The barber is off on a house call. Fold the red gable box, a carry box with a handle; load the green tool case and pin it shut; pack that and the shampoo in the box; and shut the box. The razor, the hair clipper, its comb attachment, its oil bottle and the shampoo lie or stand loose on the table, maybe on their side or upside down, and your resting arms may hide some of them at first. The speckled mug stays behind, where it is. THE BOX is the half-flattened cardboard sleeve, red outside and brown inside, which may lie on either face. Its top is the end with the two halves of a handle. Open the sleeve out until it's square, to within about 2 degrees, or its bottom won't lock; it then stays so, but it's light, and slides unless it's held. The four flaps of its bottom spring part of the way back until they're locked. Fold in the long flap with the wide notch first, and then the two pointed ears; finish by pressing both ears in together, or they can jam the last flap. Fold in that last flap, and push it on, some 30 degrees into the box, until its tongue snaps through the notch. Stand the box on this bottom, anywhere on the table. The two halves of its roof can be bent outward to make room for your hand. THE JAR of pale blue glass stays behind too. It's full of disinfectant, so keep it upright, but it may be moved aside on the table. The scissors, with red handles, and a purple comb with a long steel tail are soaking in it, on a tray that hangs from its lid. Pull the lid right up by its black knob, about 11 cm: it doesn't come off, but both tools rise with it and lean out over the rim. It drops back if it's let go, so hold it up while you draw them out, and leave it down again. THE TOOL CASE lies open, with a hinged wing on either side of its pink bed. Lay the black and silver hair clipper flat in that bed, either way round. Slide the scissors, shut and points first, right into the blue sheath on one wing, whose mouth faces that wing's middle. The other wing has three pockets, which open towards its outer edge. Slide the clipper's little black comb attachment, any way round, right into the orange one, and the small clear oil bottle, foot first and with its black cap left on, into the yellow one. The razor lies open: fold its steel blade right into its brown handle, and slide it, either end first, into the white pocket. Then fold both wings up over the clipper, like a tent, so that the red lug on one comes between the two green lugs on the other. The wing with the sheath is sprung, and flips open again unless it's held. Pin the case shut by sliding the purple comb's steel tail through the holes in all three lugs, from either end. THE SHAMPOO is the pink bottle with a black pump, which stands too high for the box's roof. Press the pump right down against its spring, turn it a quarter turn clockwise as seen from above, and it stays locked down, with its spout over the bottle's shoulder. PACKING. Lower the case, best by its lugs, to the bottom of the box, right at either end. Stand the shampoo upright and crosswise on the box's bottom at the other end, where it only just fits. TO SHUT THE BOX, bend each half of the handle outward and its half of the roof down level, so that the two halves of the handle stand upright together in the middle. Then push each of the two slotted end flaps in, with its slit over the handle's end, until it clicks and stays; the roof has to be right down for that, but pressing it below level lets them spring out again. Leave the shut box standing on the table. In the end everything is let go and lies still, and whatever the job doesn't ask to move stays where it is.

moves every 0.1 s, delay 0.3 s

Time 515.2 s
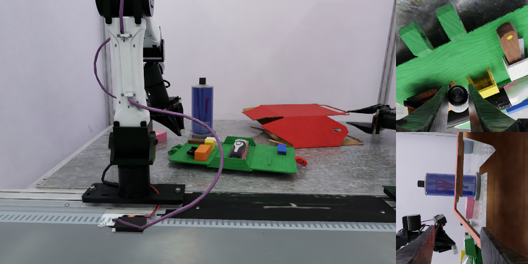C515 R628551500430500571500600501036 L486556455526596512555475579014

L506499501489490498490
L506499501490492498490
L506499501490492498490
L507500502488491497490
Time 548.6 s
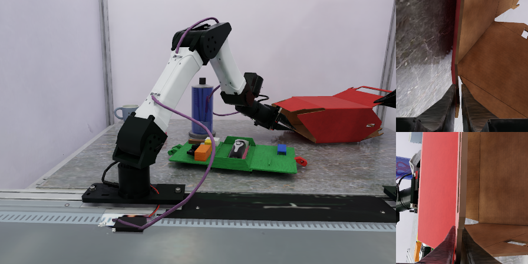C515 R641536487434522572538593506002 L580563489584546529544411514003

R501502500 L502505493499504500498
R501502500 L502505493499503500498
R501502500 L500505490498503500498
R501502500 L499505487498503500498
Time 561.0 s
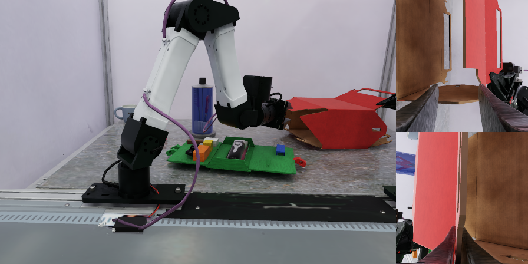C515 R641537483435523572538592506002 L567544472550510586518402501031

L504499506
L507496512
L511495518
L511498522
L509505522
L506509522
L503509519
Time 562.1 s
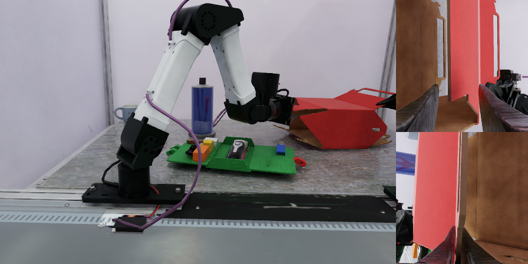C515 R641537483435523572538592506002 L575543480551510585517401501031

L496497505500499501480
L496506503498500505500
R498500498 L495508502498500506500
R498500498 L495506502498500506500
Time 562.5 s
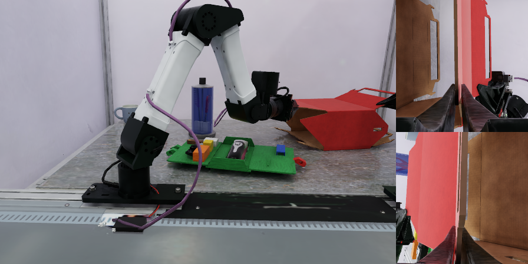C515 R641537483435523573539592505002 L575539481551506586513401500002

R498500498 L495501502498500506498
R498500498 L496497502498500506498
R499500498 L496498502498500506498
R499500498 L496498502499500505498
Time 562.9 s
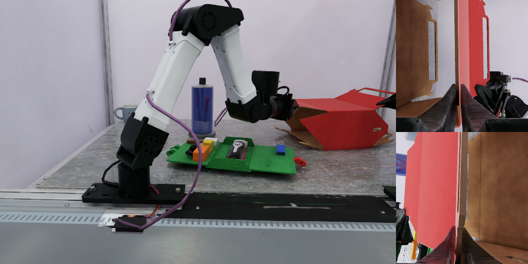C515 R641537483435523573539592505002 L575539481551507586513401500002

R498500498 L496499502499500504499
R499500498 L496499502499500504499
R499500499 L495499502499500504499
R499500499 L496499502499500504499
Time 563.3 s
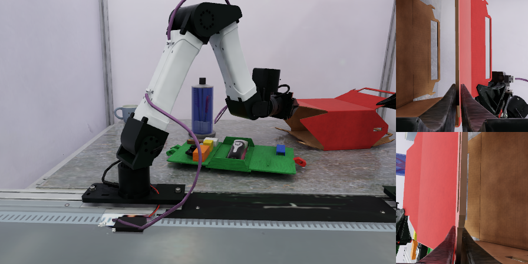C515 R641537483435523573539592505002 L575539481551508585515401501002

R499500499 L496500502500500503499
L496500501
L496501501
L497501501
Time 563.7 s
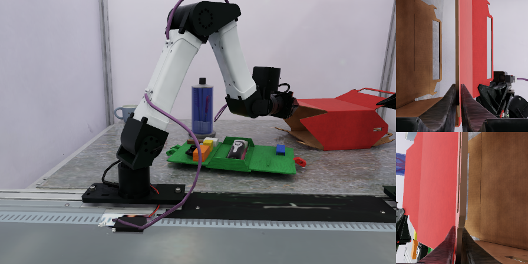C515 R641537483435523573539592505002 L575539481551510585517401501002

L497501501
L497501501
L497501501
L498501500
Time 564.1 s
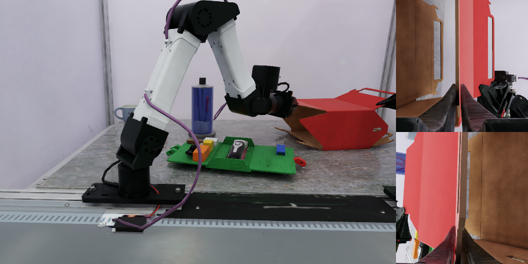C515 R641537483435523572538592505002 L575539481552510585517402501002

L498501500
hold
L498501500
L498501500
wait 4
L500497500498499507499
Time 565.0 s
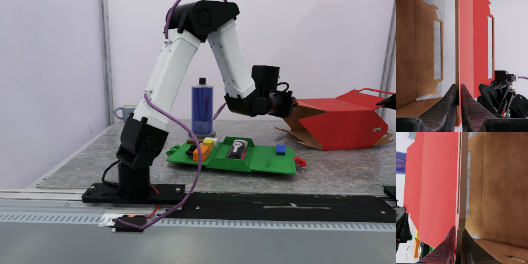C515 R641537483435523572538592505002 L575538481552510585518402501002

L502492501497499514499
L503488501496499521499
R502500500 L506487502496499524499
R502500500 L509487502495499525499
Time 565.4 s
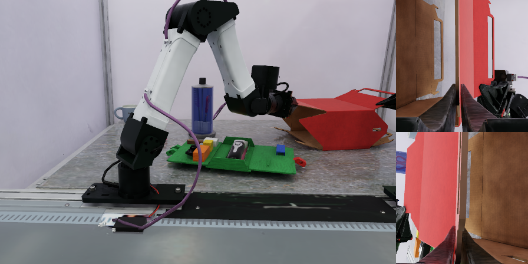C515 R640537483434523572538593505002 L575538481552511585519402501002

L509488501495498526499
L509488501495498526499
L508489501495497526499
L508490500495497526499
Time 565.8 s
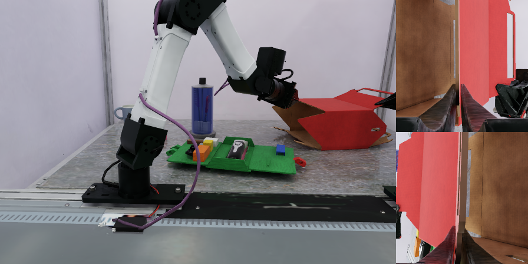C515 R640537483434523572538592506002 L576534482548526584542409504002

L509491500495496526499
L509495500495496526499
L510502501495496528499
L510506500494496528499
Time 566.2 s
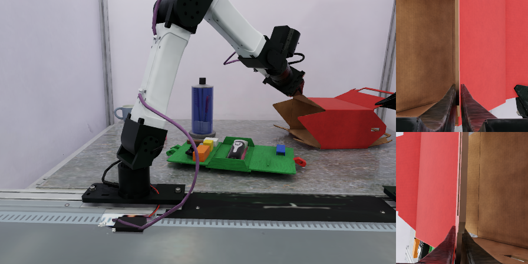C515 R640537484434523572538592506002 L578527482541538583561421506002

L510507500494496528499
R498500499 L508511500495496525499
R497500499 L505513499495496522499
R497500499 L504515498496496519499
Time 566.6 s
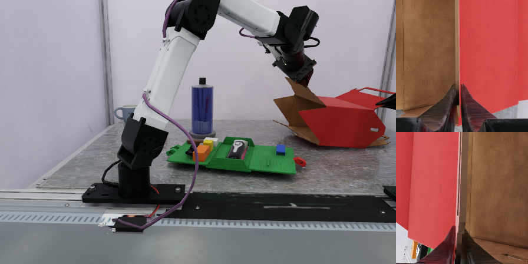C515 R641537484435523572539592506002 L582522483531549581578438507002

R497500499 L504515498496496519499
R498500499 L504516498496495519499
R498500498 L502517497497495515499
R499500498 L498519496498495511499
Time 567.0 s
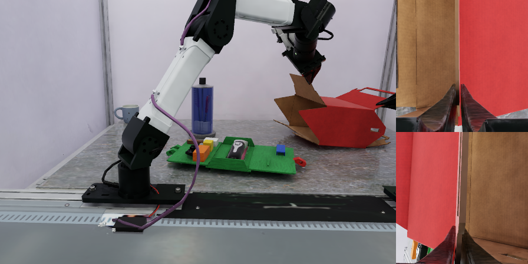C515 R641537484435523572539592506002 L585520484524554580587451508002

L497519496498495506499
L498517497499495505499
L498515498499496504499
L499515497500496504499
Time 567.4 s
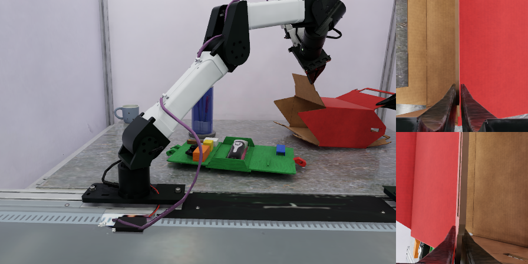C515 R640537483434523572537593505002 L586520484517558579592461508002

R501499502 L498514499500496503499
R502499502 L499511500500496502499
R503499503 L499509501500497501499
R503499503 L499505501
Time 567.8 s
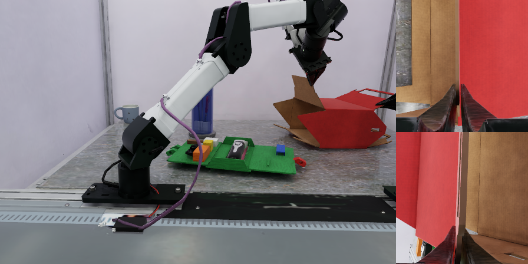C515 R640537482434522571536593505002 L586522483515559579593464509002

R503499503 L500504501
R502499503 L500505501
R503499503 L500504501
R503499503 L500504500
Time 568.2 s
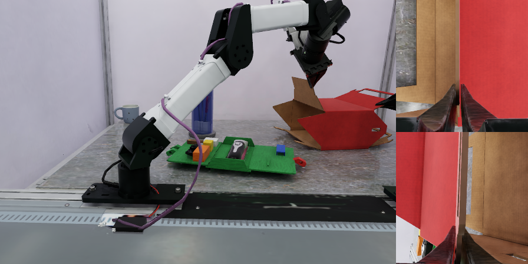C515 R640537482433522571536593505002 L586523483513559580593465510002

R503499503 L500504501
R502499503 L501504500
R502499503 L501504500
R502499503 L501504500
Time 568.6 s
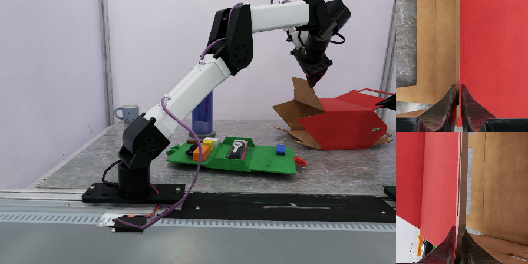C515 R640537482433522571536593505002 L586523483513558580593465511003

R502499502 L501504500
R502499502 L501504499
R501499501 L501504499
L501504498
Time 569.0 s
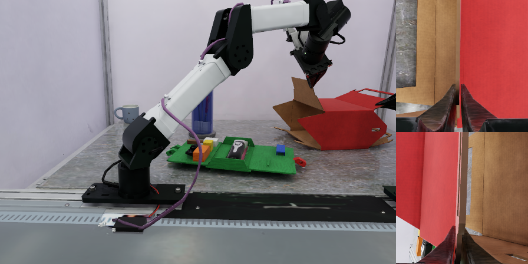C515 R640537483434522571537593505002 L586523483512558580593464512003

L502504498
L502504497498502500498
L501504497497502501498
L501504497497502501498
